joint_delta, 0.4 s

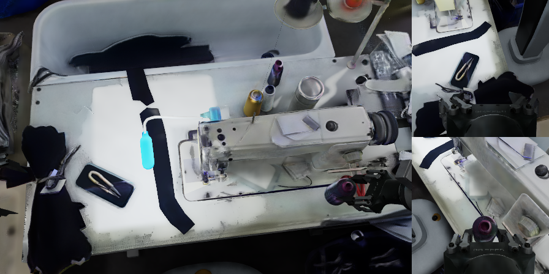R joints 28 -17 -99 119 33 -21 -36, 271 -348 149, 29 40 -87, 81 -59 1, 46. L joints 93 18 -23 -99 -34 -13 59, 330 373 216, -7 -41 -91, -98 18 0, 89. Camera 90 -1 1075, 35 -4 -94, -11 -99 0

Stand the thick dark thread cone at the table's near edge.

R494552438465514530559479 L500500500500500500500501
